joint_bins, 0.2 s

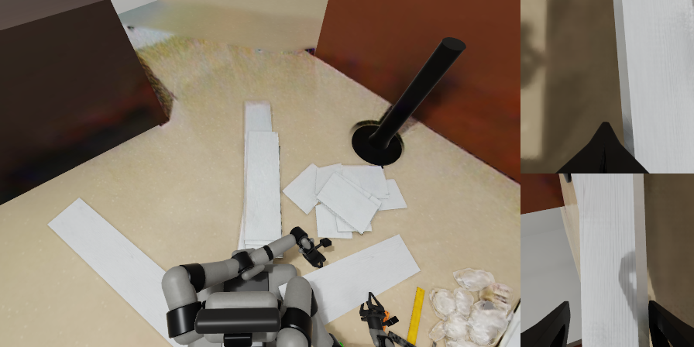R joints 45 33 75 -59 83 80 -49, 46 -570 119, 95 -10 -31, -29 17 -94, 54. L joints -1 -38 -57 -45 21 68 -15, 181 -360 146, -46 -55 -70, -64 -34 69, 0. Camera 34 -36 1331, 49 -3 -87, -2 -100 2

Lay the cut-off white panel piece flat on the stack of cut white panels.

125 125 129 124 128 129 132 139 128 128 128 128 128 128 128 0
